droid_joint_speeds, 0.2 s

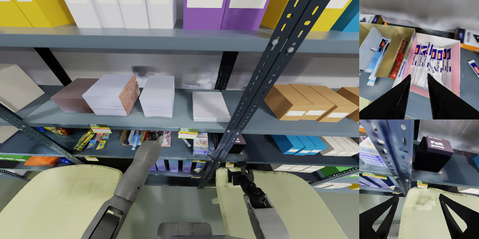R joints 32 -9 -4 118 0 -35 0, 413 -296 115, 79 -8 -61, 2 -99 16, 89. L joints 14 17 -21 -83 48 42 -43, 680 235 107, 64 19 -74, 22 -97 -7, 36. Torso joints -65. Base. Camera 157 60 842, 69 -1 -73, 0 -100 1

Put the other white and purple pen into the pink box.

[0.00, 0.00, 0.00, 0.00, 0.00, 0.00, 0.00, 0.00, 0.05, -0.54, -0.07, 0.15, -0.15, -0.14, -0.51, 0.59, 0.000, 0.000, 0.000, 0.00]
